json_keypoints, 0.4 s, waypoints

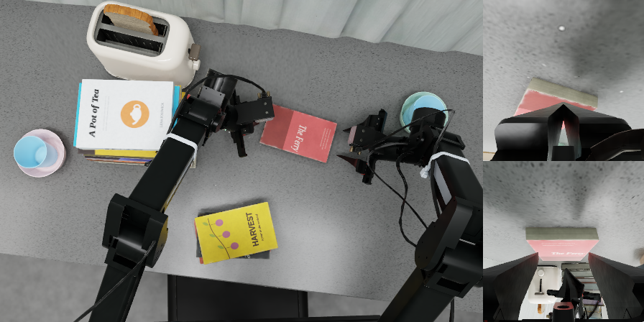R 441 -276 53, 20 69 -70, -96 28 0, 61. L 493 -59 49, 5 -59 -81, 99 15 -5, 0. Camera 310 -9 961, 10 -2 -99, -1 -100 2
{"right": {"points": [417.2, -359.2, 136.7, 479.4, -287.4, 53.0, 402.0, -265.2, 53.3]}, "left": {"points": [487.2, 12.1, 145.7, 503.2, -57.1, 48.5, 483.4, -60.1, 49.4]}}

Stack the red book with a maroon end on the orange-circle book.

{"right": {"points": [416.3, -359.0, 131.4, 477.7, -287.2, 47.4, 401.4, -264.5, 48.7]}, "left": {"points": [491.5, 12.0, 142.3, 510.2, -57.2, 45.6, 490.5, -60.2, 45.9]}}
